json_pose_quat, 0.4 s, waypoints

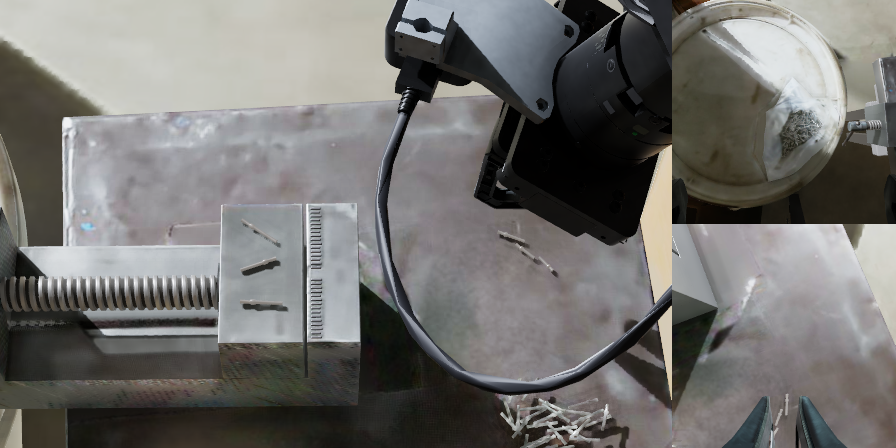R 366 -86 62, 14 40 -91, 95 -33 0, 14. L 273 348 310, 49 -2 -87, -2 -100 1, 98. Camera -2 -1 707, 47 -1 -88, 0 -100 1
{"right": {"position": [0.366, -0.086, 0.062], "rotation": [0.125, -0.796, -0.566, -0.175], "gripper": 0.014}, "left": {"position": [0.273, 0.348, 0.310], "rotation": [0.010, 0.968, -0.010, 0.252], "gripper": 0.098}}

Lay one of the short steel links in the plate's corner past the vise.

{"right": {"position": [0.364, -0.093, 0.011], "rotation": [0.113, -0.806, -0.556, -0.167], "gripper": 0.016}, "left": {"position": [0.273, 0.347, 0.310]}}
